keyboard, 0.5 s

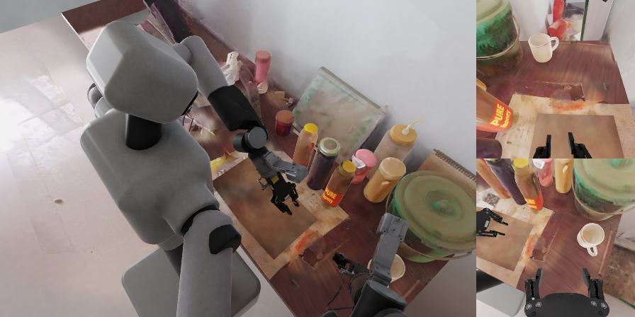R 276 715 211, 25 83 50, 86 4 -51, 70. L 170 856 433, 51 74 -43, -70 8 -71, 30. Camera 937, 0 81 59, 100 0 0

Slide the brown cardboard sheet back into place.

L> d41 f35 s62 i8 e6 l6
